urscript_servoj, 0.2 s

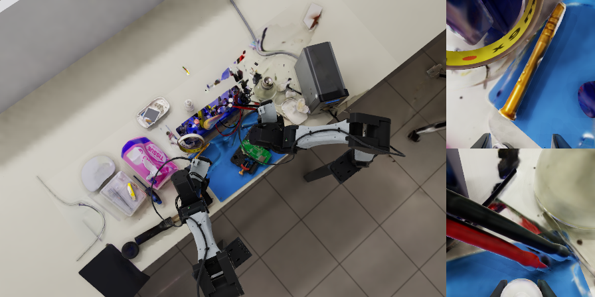R joints 46 101 51 -14 41 53, 330 -126 46, 70 -22 -68, -28 -96 1, 17. L joints -14 83 35 -2 15 37, 323 185 51, 53 -40 -75, -77 -61 -21, 32. Camera 141 195 1373, 13 -10 -99, -61 -79 0
servoj([0.8090, 1.7618, 0.8861, -0.2421, 0.7187, 0.9165]) # right
rq_move(212) # right
servoj([-0.2409, 1.4554, 0.6024, -0.0417, 0.2678, 0.6441]) # left
rq_move(171) # left

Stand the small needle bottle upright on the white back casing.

servoj([0.8234, 1.7034, 0.9193, -0.3506, 0.7255, 0.9341]) # right
rq_move(223) # right
rq_move(173) # left
